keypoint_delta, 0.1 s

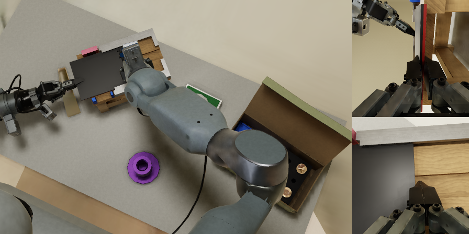R -127 1241 477, -20 82 54, 94 0 34, 0. L -275 1245 419, 94 -1 34, 1 100 0, 5. Camera 1380, 0 97 24, 100 0 0

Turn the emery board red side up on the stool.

R502491500500500500500500500 L494500499500495501500505501
